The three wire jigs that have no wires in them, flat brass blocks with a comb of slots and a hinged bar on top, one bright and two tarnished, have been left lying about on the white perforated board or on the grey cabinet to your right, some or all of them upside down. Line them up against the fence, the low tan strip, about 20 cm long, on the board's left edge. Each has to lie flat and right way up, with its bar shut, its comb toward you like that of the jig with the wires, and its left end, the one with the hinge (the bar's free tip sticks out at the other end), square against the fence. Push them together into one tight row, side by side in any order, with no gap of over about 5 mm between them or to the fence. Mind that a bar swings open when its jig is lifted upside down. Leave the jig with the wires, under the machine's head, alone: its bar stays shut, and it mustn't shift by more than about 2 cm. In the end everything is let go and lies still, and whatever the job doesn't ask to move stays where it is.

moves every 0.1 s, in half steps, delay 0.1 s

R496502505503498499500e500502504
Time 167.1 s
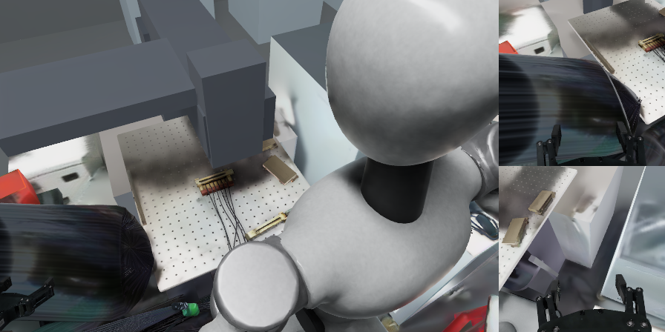C550 R610647426436561548561503579071e657636319 L405645308499556583600500501071e476615223

R481508518508490497500e502510521
R461514533515480491500e505520544
R439518545523472488500e505526563
R420520552531464485500e503528578
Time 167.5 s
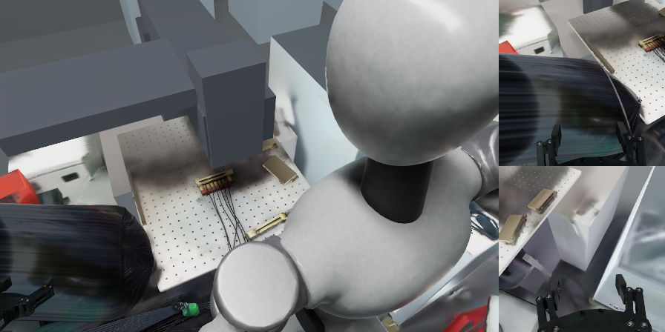C550 R604650430435560546553493584071e658638325 L405645308499556583600500501071e476615223

R406522555535456480500e503524593
R398522553538452473500e501516603
R396520548542448468500e499506607
R399518541543446467500e495496605
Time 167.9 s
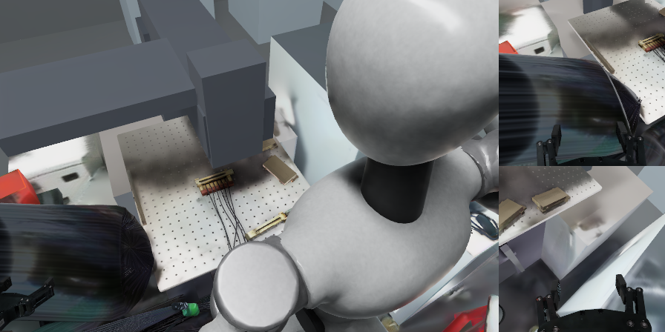C550 R586655441432561541520462590071e658642343 L405645308499556583600500501071e476615223

R412520536542448464500e494488598
R431520529538452462500e494480587
R448520523535458465500e494474574
R465518520529464469500e497474557
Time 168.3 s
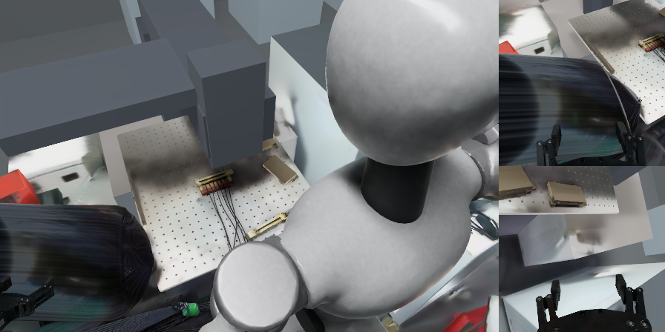C550 R570660448436568536475437574071e657639361 L405645308499556583600500501071e476615223

R480514515522474475500e497478542
R491506511513486486500e498486525
R496502505504494495500e500494511
hold
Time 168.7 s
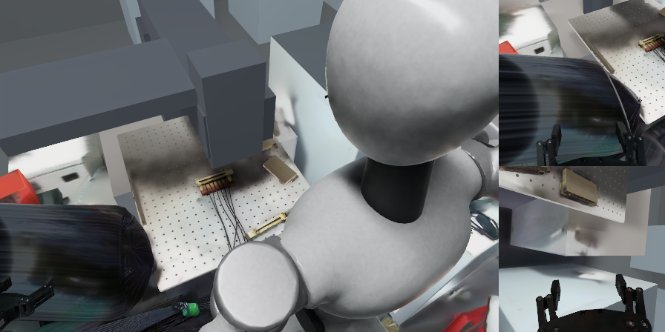C550 R566663450440572535455434560071e657636369 L405645308499556583600500501071e476615223

hold
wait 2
R496500498e499500502
R485500495504494500500e498502505
R468500493509488500500e493504510
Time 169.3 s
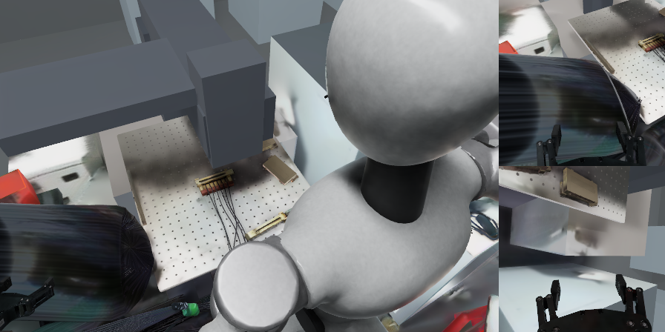C550 R565663450440572535454433558071e657636369 L405645308499556583600500501071e476615223

R453500488512482499500e488508517
R438498482516476498500e484510521
R424496473520470500500e481510524
R414494462522466499500e477510527
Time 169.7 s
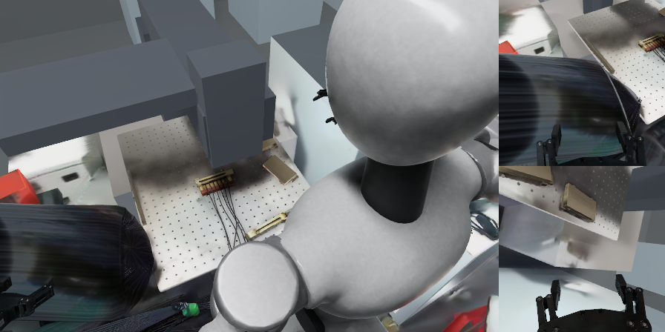C550 R555663448436570533445429544071e654637373 L405645308499556583600500501071e476615223

R405492454524460500500e475510533
R397490442526454501500e471508537
R397490431529452499500e470506539
R397490417529448498500e466502542
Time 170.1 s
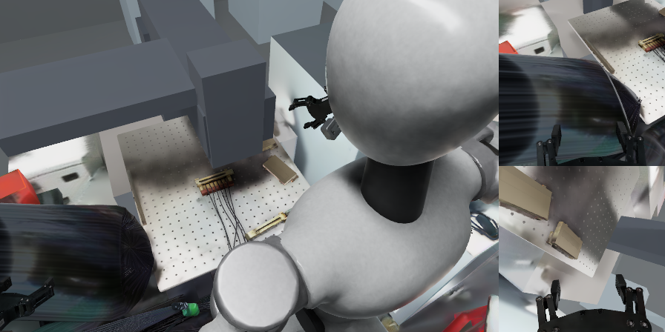C550 R536662438428565526436424511071e649638379 L405645308499556583600500501071e476615223

R402492405530444496500e465498544
R411494395532442497500e465494544
R422500389532442497500e465490544
R437510385531440494500e465486544
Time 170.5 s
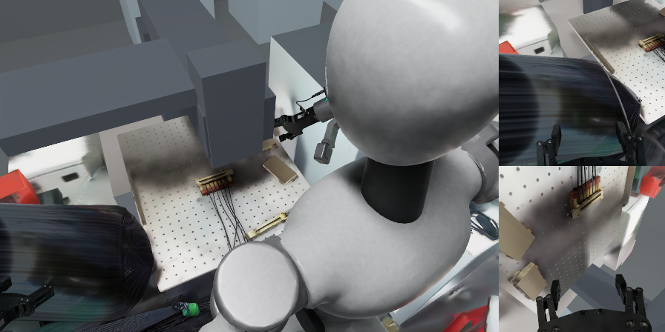C550 R517662418423563510437429467071e642638388 L405645308499556583600500501071e476615223

R455516384530440491500e465482544
R472522389529442489500e466478542
R489528397527442488500e468474538
R503534408528446486500e471472535
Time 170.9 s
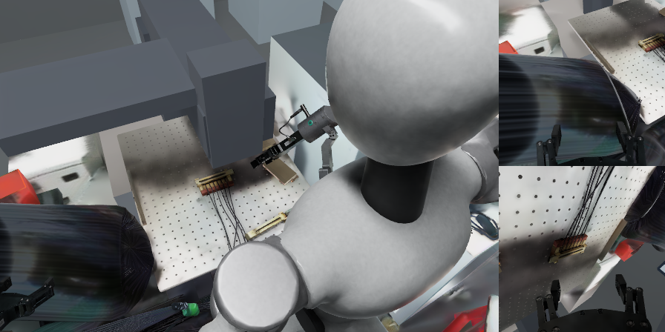C550 R510667395428569492456445430071e636634396 L405645308499556583600500501071e476615223

R516538420526450485500e473470532
R526538431522454484500e475470528
R532538446521460483500e478470525
R534534458518464484500e481472522
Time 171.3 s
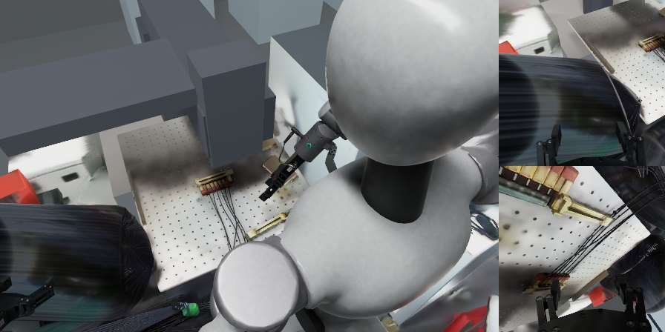C550 R515676379442579482479463409071e631628402 L405645308499556583600500501071e476615223

R533530469515470487500e484476517
R529524480513478490500e490480513
R524518486508484491500e492486509
R515510491505490493500e493492506
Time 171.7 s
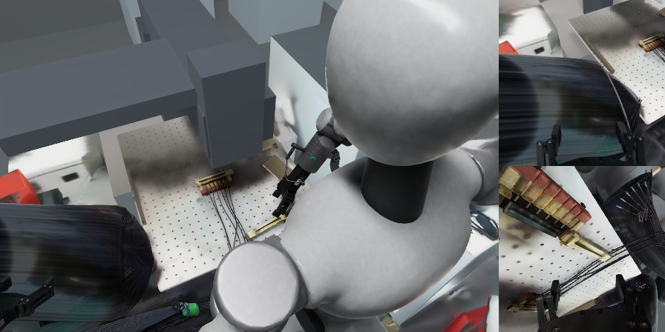C550 R521682374453586480494475403071e628624406 L405645308499556583600500501071e476615223

R502502495e497496503
hold
hold
hold
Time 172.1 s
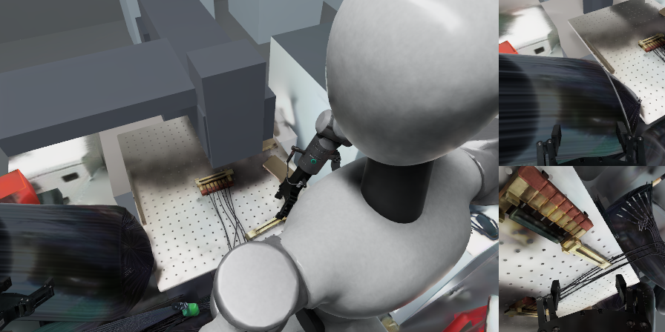C550 R522683374455587480497476403071e627623407 L405645308499556583600500501071e476615223

hold
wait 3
R486498492501494503500e486498507
R452496470505476509500e443488525
R423500446513454510500e391466544
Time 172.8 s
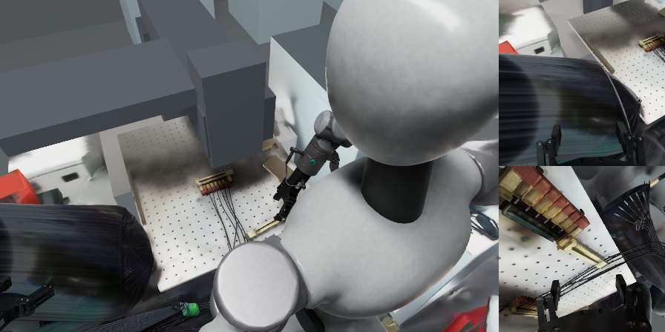C550 R520683371455587479502477403071e623621408 L405645308499556583600500501071e476615223

R423512438525438507500e355438547
R444528454535432500500e348414534
R473536482536442492500e372410514
R489528504527464492500e417434501
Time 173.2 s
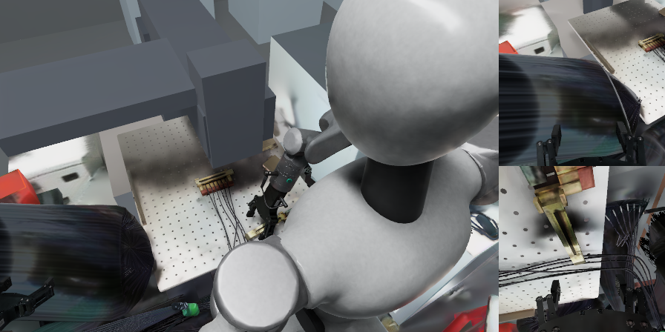C550 R507686360462589476544494410071e599611415 L405645308499556583600500501071e476615223

R496512509512486497500e468470499
R499502506
hold
hold
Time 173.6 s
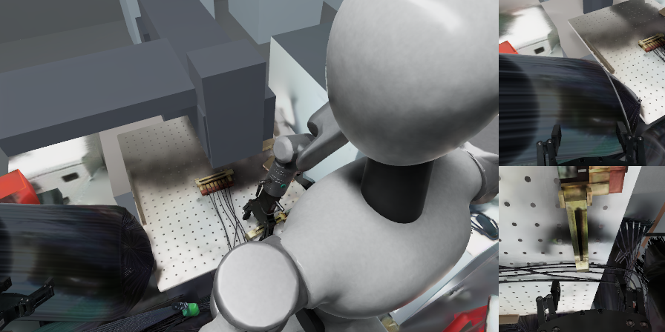C550 R506689361467592479553500415071e590603415 L405645308499556583600500501071e476615223

hold
R499508502500500500470
R500514504500500500470
R502516501500500500480
R502516501500500500495e489486500
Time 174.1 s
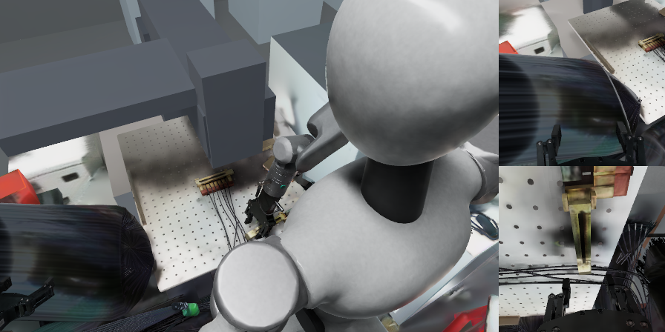C550 R506690361467592480553501415043e589603415 L405645308499556583600500501071e476615223

R500514500e487482499
R500512504
R501510503
R499510502
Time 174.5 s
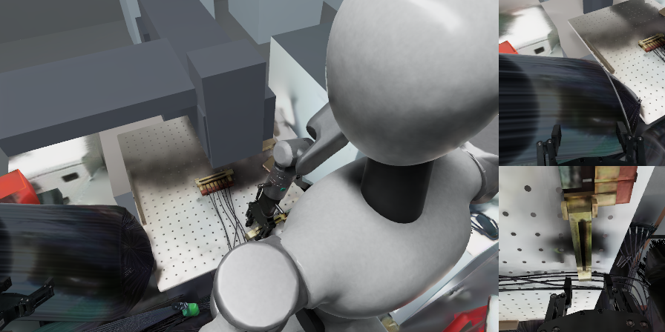C550 R506693361467592480553501415041e588602415 L405645308499556583600500501071e476615223

R500510500
R501510498
R501508498e494492499
R500508500e492490499
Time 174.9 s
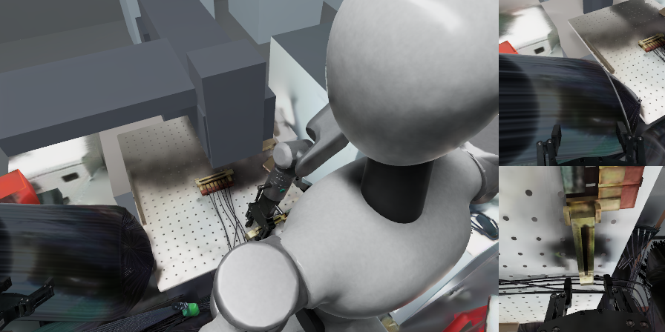C550 R506695362467592480553500415041e588602415 L405645308499556583600500501071e476615223

R500506504
R501506503
R500506500
R500508500
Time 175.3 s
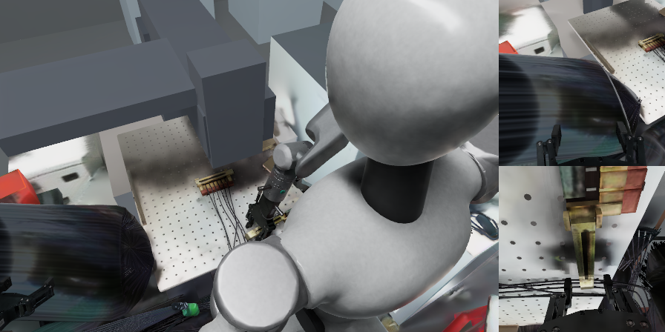C550 R506696362467592480553501415041e587601415 L405645308499556583600500501071e476615223

R500508500
R500508500
R501508498
R501508498
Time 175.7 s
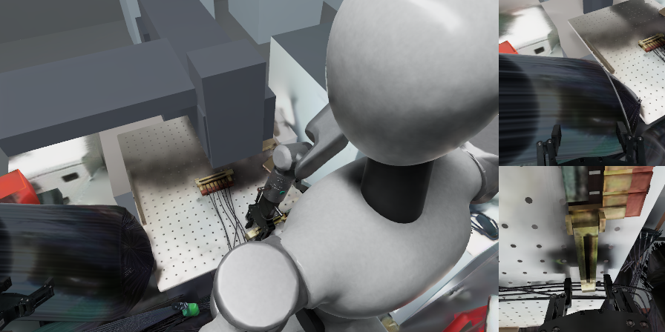C550 R506697362467592480553501415041e587602415 L405645308499556583600500501071e476615223

R501508498
R501504498
hold
hold
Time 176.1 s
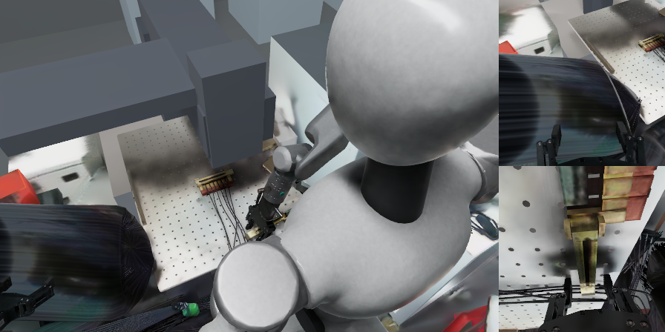C550 R506698362467592480553501415041e587602415 L405645308499556583600500501071e476615223

hold
R500502500500498500495
R500502500500498500495
R500500500500500500495
R500500500500500500495
R500500500500500500495
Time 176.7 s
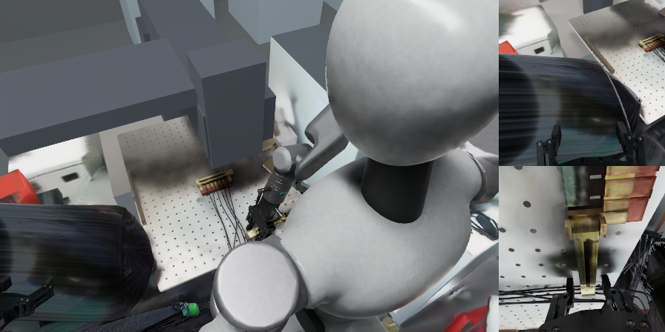C550 R506698362467592480554501416035e586602415 L405645308499556583600500501071e476615223

R500500500500500500495
R500500500500500500495
R500500500500500500495
R500500500500500500495
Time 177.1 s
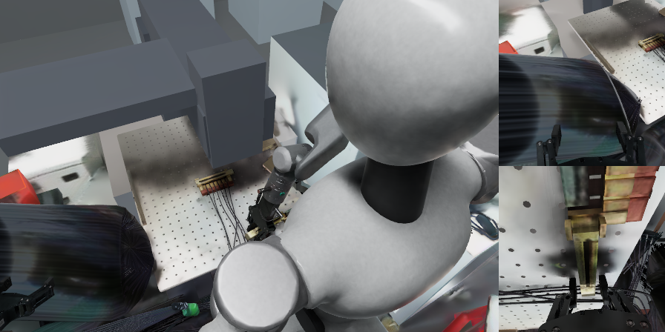C550 R506698362467592480554501416028e586602415 L405645308499556583600500501071e476615223

R500500500500500500495
R500500500500500500495
R500500500500500500495
R500500500500500500495
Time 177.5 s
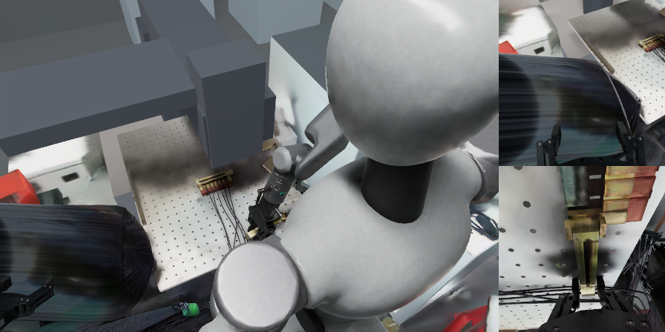C550 R506698362467592480554501416021e586602415 L405645308499556583600500501071e476615223

R500500500500500500495
R500500500500500500495
R500500500500500500495
R500500500500500500495
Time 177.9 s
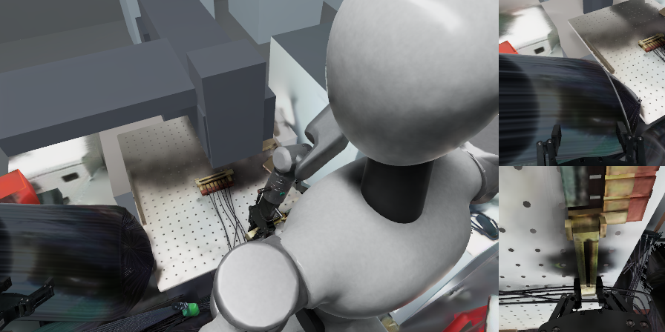C550 R506698362467592480554501416018e586602415 L405645308499556583600500501071e476615223

R500500500500500500495
R502488501500500500509
R502476501
R501468503499500502500
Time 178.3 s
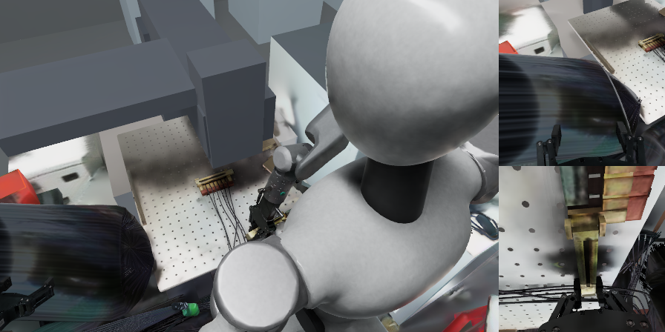C550 R507697362467592480554500416018e587602415 L405645308499556583600500501071e476615223

R498478504
R502480505
R504474506
R506470507499500502500
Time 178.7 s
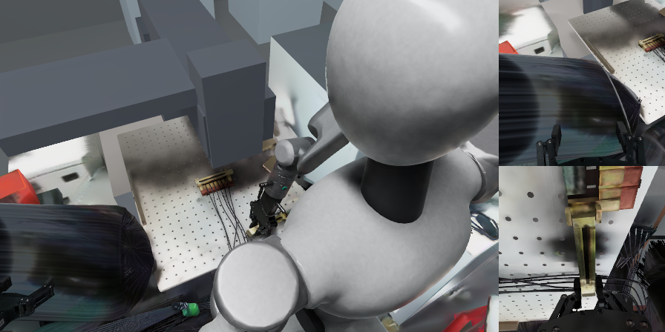C550 R507692362467592479554500416018e589599415 L405645308499556583600500501071e476615223

R502480505
R504482506
R508476508499500502500
R510472511
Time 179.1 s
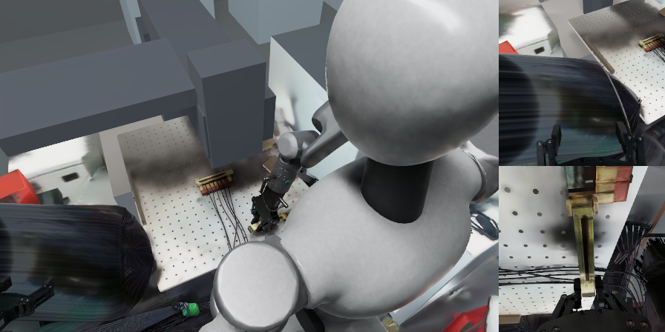C550 R509688363466592478554500416018e592597415 L405645308499556583600500501071e476615223

R505482509
R506482507
R511478509
R514474513
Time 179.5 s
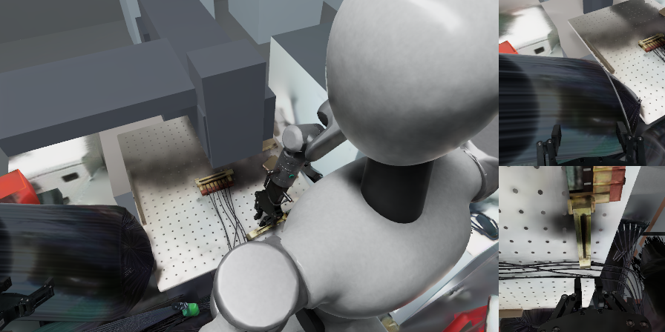C550 R511684364466591478554500416017e595594415 L405645308499556583600500501071e476615223

R507484510
R500494504e503484497
Re501486498
hold
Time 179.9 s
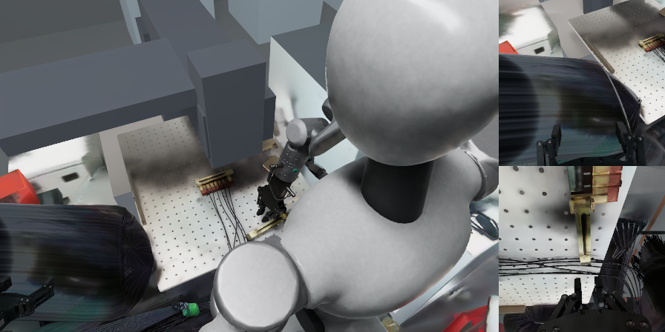C550 R512682365466591478554500416017e598592415 L405645308499556583600500501071e476615223

hold
hold
R495510496504500495518
R492520494507500488518
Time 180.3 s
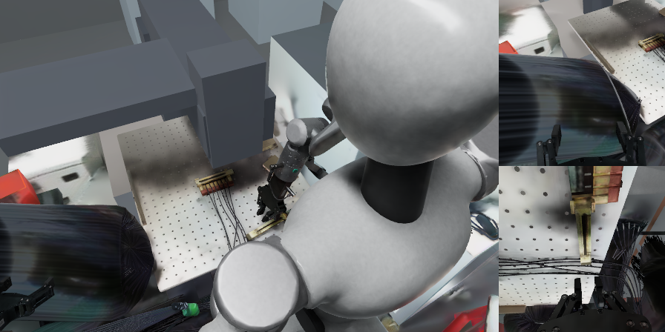C550 R512682366466592479554500416020e597591415 L405645308499556583600500501071e476615223

R487524490508498486511
R490514493506498492500
R491514492506500492500e452480490
R490520493507500488500e439474484
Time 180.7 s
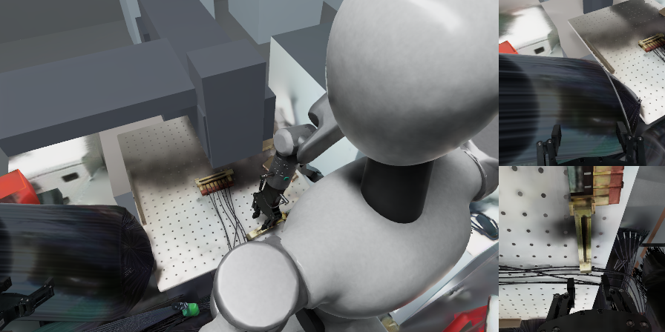C550 R510686364474595483554500416034e587591414 L405645308499556583600500501071e476615223

R488522497509498489500
R491516500506500492500
R493514497506500492500e457480483
R493516495506500492500e452476479
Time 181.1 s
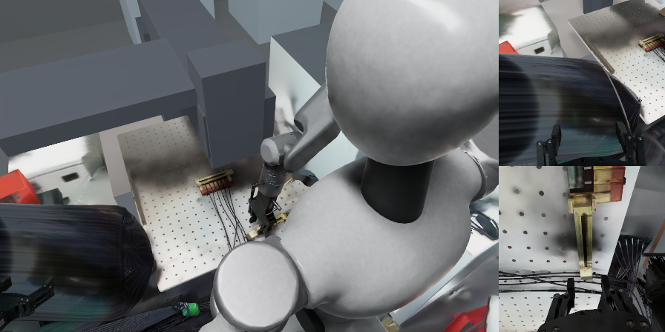C550 R508689362481597488554500416034e577589411 L405645308499556583600500501071e476615223

R491516500508498492500
R493514501506500492500
R495512498505500493500
R496508498e480488487
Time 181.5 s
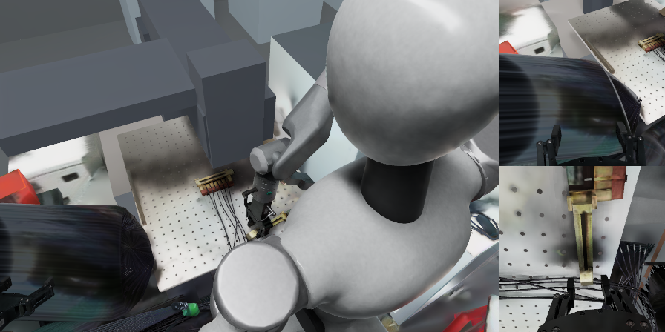C550 R507692362487599492555500416034e569586408 L405645308499556583600500501071e476615223

R498510499e483486488
R498510504503500497500
R499510502
R497510501
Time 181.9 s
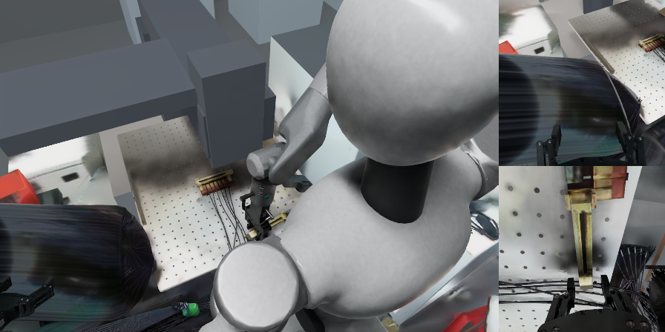C550 R507694361489599493555500416034e565585406 L405645308499556583600500501071e476615223

R500510500
R500508500501500498500
R497508501
R500506500
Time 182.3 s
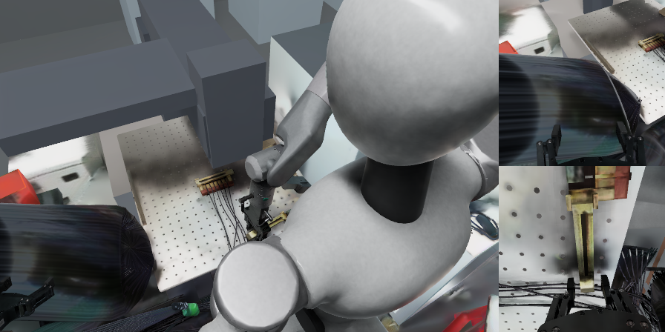C550 R506696361489599494555500416034e564586405 L405645308499556583600500501071e476615223

R502506501
R500508500
R500508500
R500508500
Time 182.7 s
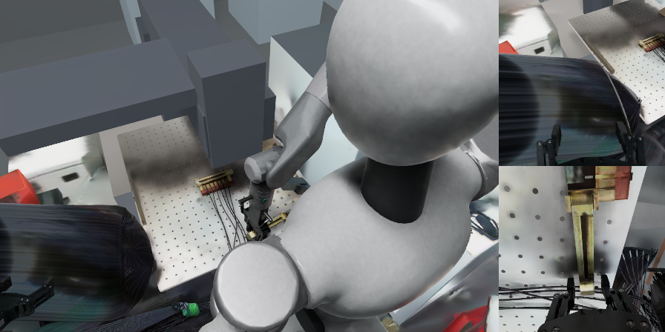C550 R506697361490599494555500416034e563586405 L405645308499556583600500501071e476615223

R499508502
R499508502
R500508500
R500508500
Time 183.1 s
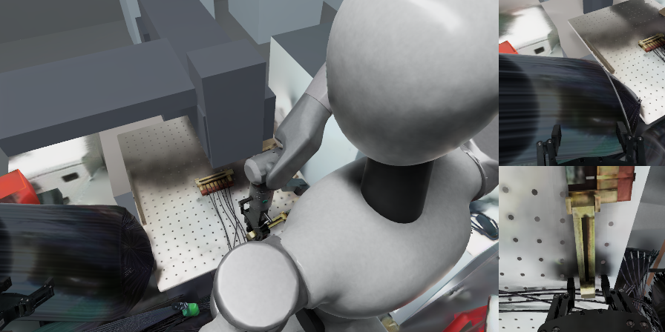C550 R506698361490599494555500416034e563587405 L405645308499556583600500501071e476615223

R499508502
R499506502
hold
hold
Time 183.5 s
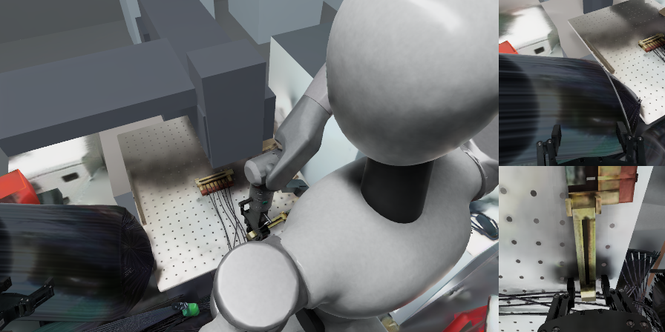C550 R506699361490599494555500416034e563588405 L405645308499556583600500501071e476615223

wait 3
R500500500500500500495
R500500500500500500495
R500500500500500500495
R500500500500500500495
R500500500500500500495
